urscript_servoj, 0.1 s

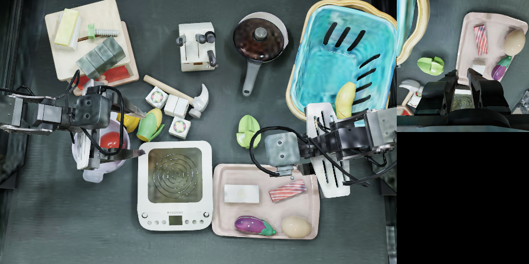R joints 8 -22 40 0 55 1, -42 -188 141, -3 26 -97, -99 -14 -1, 11. L joints 0 -21 58 -1 -5 -1, 2 105 144, 0 -84 -55, 100 1 -2, 61. Camera -157 -12 851, 23 1 -97, 2 -100 -1
servoj([0.1384, -0.3867, 0.7033, -0.0055, 0.9672, 0.0197]) # right
rq_move(207) # right
servoj([0.0063, -0.3582, 1.0175, -0.0095, -0.0789, -0.0189]) # left
rq_move(0) # left

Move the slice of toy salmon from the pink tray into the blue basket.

servoj([0.1985, -0.3501, 0.7703, -0.0027, 0.8598, 0.0267]) # right
rq_move(87) # right
